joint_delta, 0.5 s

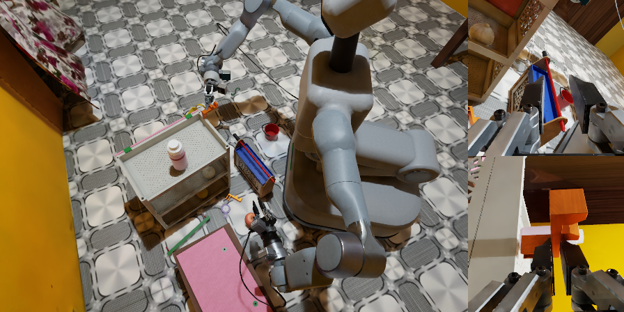R joints 30 55 -115 72 -43 38 75, 462 -26 457, -11 99 1, 0 -1 100, 8. L joints 4 9 102 -92 -100 -33 76, 186 326 361, 44 -89 -16, -64 -43 63, 23. Camera 208 707 1366, 9 -49 -87, -98 -18 0

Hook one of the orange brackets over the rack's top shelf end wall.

R487506501487496494507492 L500500500500500500500501
